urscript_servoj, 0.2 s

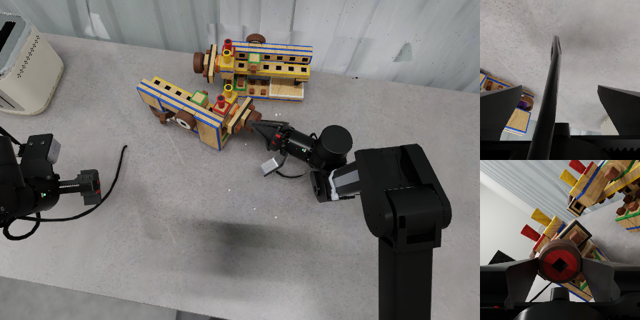R joints 12 146 68 77 -53 -129, 479 -10 128, 42 91 -1, 53 -25 -81, 51. L joints 22 74 46 -37 11 10, 280 335 179, 41 -2 -91, -16 98 -9, 92. Camera 134 1 757, 37 3 -93, 8 -100 0
servoj([0.2165, 2.5401, 1.1848, 1.3410, -0.9291, -2.2468]) # right
rq_move(114) # right
servoj([0.3847, 1.2919, 0.8058, -0.6484, 0.1867, 0.1700]) # left
rq_move(2) # left

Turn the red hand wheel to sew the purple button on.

servoj([0.2153, 2.5389, 1.1843, 1.3414, -0.9293, -2.2466]) # right
rq_move(62) # right
rq_move(0) # left
